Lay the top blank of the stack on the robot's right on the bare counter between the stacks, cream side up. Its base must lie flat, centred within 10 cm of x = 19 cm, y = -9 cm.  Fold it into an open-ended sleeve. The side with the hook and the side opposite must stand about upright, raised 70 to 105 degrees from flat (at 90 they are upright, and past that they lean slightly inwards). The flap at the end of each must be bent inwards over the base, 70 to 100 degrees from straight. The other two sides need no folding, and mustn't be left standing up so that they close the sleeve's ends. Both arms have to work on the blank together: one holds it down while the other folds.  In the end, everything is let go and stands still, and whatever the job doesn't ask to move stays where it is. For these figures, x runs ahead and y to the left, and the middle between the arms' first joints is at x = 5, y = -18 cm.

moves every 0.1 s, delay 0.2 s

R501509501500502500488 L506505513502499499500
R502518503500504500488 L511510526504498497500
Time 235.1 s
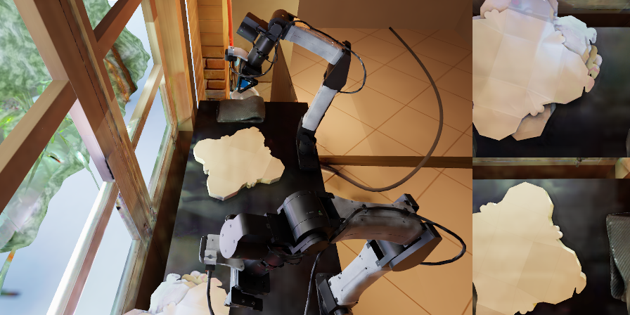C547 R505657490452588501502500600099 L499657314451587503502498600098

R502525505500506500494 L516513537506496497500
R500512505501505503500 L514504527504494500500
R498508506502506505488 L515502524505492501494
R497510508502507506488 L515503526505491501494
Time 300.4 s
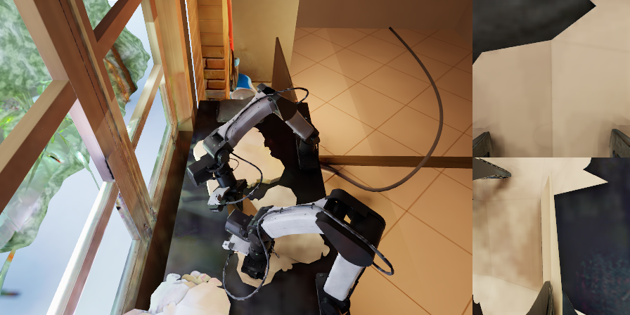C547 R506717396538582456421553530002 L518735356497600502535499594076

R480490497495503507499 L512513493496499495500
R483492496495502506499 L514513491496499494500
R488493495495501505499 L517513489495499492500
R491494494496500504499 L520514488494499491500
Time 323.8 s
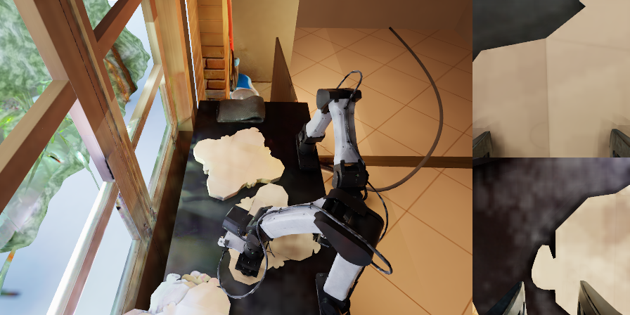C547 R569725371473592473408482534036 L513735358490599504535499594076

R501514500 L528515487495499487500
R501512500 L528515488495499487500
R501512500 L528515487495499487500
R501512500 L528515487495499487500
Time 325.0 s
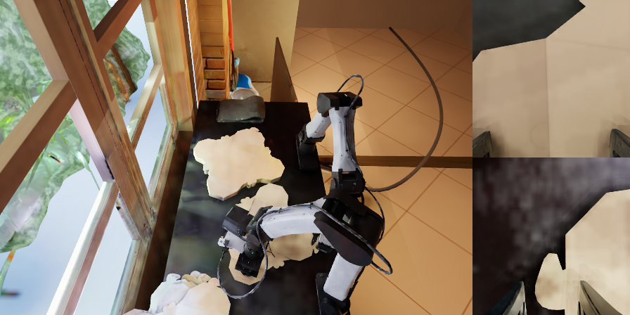C547 R569732371473592473408482534036 L513735358490599504535499594076

R501511501 L528515487495499487500
R501511502 L528515487495499487500
R501511502 L528515487495499487500
R500500500 L528515487495499487500
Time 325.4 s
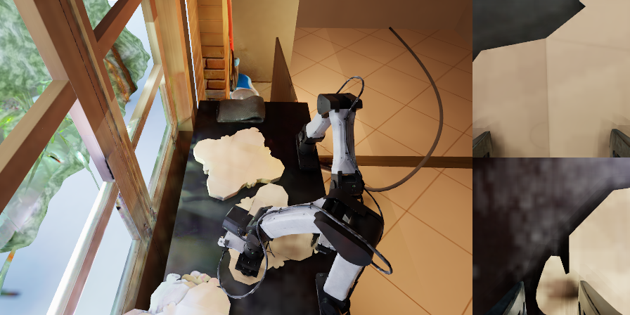C547 R569734371473592473408482534036 L513735358490599504535499594076

R500500500 L528515487495499487500
L528515487495499487500
L528515487495499487500
R498502505 L528515487495499487500
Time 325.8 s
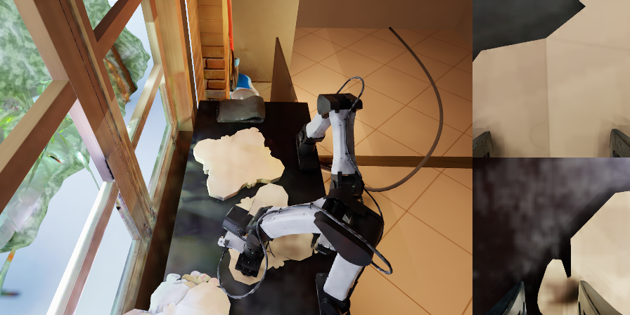C547 R569734370472592472408483534036 L513735358490599504535499594076

R496503509 L528515487495499487500
R492503510 L528515487495499487500
R488503512 L528515487495499487500
R489503512 L528515487495499487500
R488502513 L528515487495499487500
R489501512 L528515487495499487500
R490500512 L528515487495499487500
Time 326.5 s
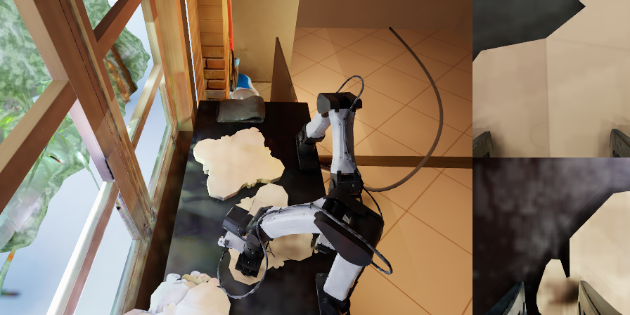C547 R568734370472591470408483535036 L513735358490599504535499594076

R492498512 L528515487495499487500
R494496512 L528515487495499487500
R494493512 L528515487495499487500
R494490512 L528516487495499487500
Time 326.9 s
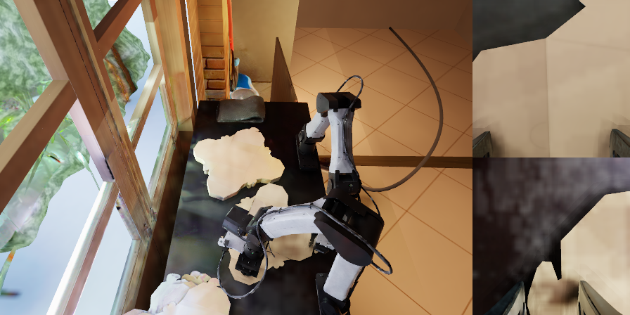C547 R567734371472591470408483535036 L513735358490599504535499594076

R494484511 L528516488495499487500
R494480511 L528516487495499487500
R494474509 L528516487495499487500
R493469507 L528516487495499487500
R493472506 L528516488495499487500
R493476505 L528516487495499487500
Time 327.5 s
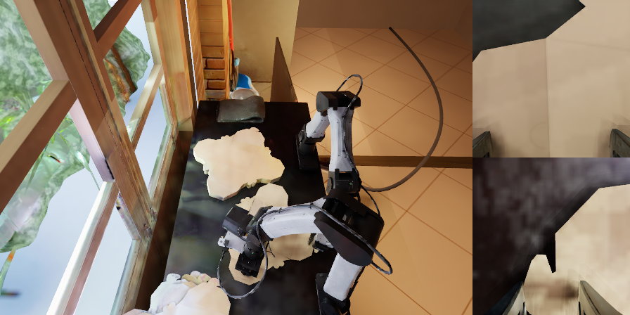C547 R567732372472592472408482534036 L513735358490599504535499594076

R494481504 L528516487495499487500
R494483503 L528516487495499487500
R494483503 L528516487495499487500
R494483503 L528516487495499487500
